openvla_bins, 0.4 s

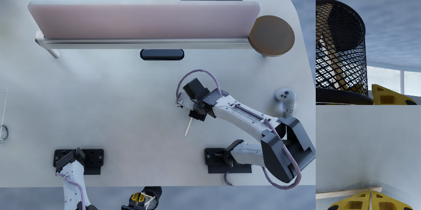R 170 17 859, 1 10 100, 38 -92 9, 0. L -78 393 846, 21 -47 86, -98 -16 15, 7. Camera 846, 1 -26 -97

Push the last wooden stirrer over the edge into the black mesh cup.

104 156 120 127 136 140 0 128 128 128 128 128 128 0
